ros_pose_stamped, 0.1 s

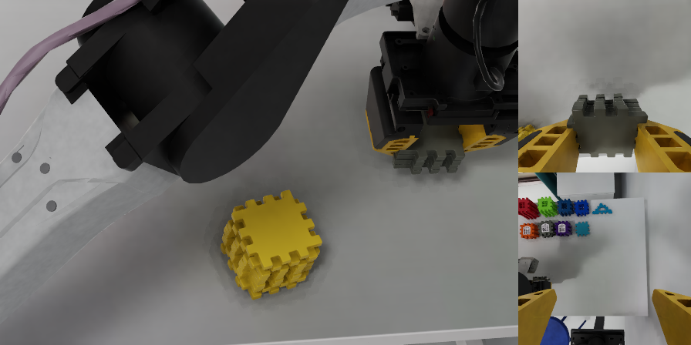R 276 -352 301, 46 1 -89, 0 -100 -2, 94. L 229 -120 54, 2 -5 -100, -2 -100 5, 44. Camera -247 215 721, 54 -24 -81, -15 -97 19
right_pose: {position: {x: 0.2758, y: -0.3522, z: 0.3013}, orientation: {x: -0.972, y: 0.002, z: -0.235, w: 0.008}}
right_gripper: {position: 0.0939}
left_pose: {position: {x: 0.2288, y: -0.1199, z: 0.0537}, orientation: {x: 1.000, y: -0.011, z: 0.009, w: 0.024}}
left_gripper: {position: 0.0436}

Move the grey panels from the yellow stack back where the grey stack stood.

right_pose: {position: {x: 0.2758, y: -0.3522, z: 0.3016}, orientation: {x: -0.972, y: 0.002, z: -0.235, w: 0.008}}
right_gripper: {position: 0.0940}
left_pose: {position: {x: 0.2310, y: -0.1126, z: 0.0296}, orientation: {x: 1.000, y: -0.016, z: 0.000, w: 0.005}}
left_gripper: {position: 0.0376}
